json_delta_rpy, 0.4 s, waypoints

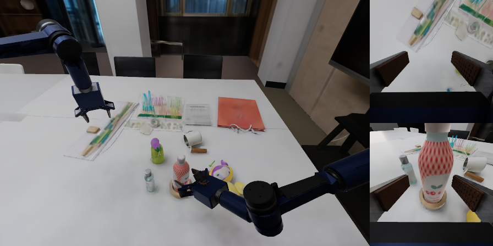R 428 -10 122, 70 56 -44, 62 -78 -1, 74. L 619 337 265, 35 15 -92, 38 -92 0, 75. Base. Camera 19 1 688, 80 -2 -60, -3 -100 0

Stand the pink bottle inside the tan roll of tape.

{"right": {"position": {"x": -56.5, "y": -81.5, "z": 110.0}, "rotation": {"roll": 0.0, "pitch": 0.3, "yaw": 0.2}, "grip": 1.00}}
